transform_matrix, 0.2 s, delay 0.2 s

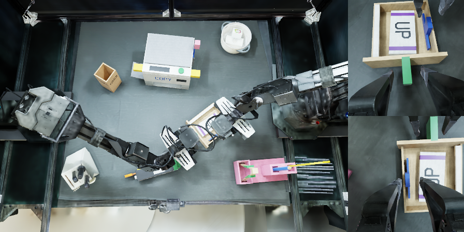R -71 -167 62, -29 37 -88, 80 60 -1, 26. L -93 -70 29, 46 -60 -65, -80 -61 0, 41. Camera -236 -4 906, 25 0 -97, -1 -100 0
right matrix: -0.528 0.798 -0.291 -0.071 0.708 0.603 0.369 -0.167 0.470 -0.011 -0.883 0.062; gripper: 0.026
left matrix: 0.393 -0.796 0.460 -0.093 -0.517 -0.605 -0.605 -0.070 0.760 0.000 -0.650 0.029; gripper: 0.041

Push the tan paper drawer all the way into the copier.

right matrix: -0.535 0.795 -0.285 -0.073 0.705 0.607 0.368 -0.169 0.466 -0.004 -0.885 0.061; gripper: 0.025
